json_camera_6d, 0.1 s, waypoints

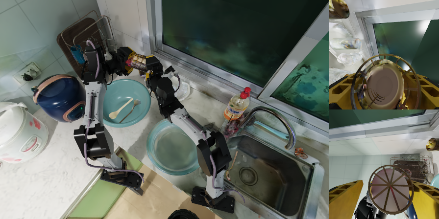R -71 -200 816, -38 -86 34, -10 40 91, 89. L -148 -232 836, 71 -45 54, 18 -63 -76, 60. Camera 981, -1 -51 -86
{"right": {"position": [-0.071, -0.200, 0.816], "rotation": [0.918, -0.314, 0.241, -0.102, 0.400, 0.911], "gripper": 0.089}, "left": {"position": [-0.148, -0.232, 0.836], "rotation": [-0.683, -0.632, 0.367, 0.176, -0.630, -0.757], "gripper": 0.060}}

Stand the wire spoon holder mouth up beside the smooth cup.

{"right": {"position": [-0.001, -0.107, 0.796], "rotation": [0.917, -0.351, 0.190, -0.002, 0.472, 0.882], "gripper": 0.090}, "left": {"position": [-0.177, -0.279, 0.875], "rotation": [-0.762, -0.634, 0.135, 0.390, -0.615, -0.685], "gripper": 0.020}}
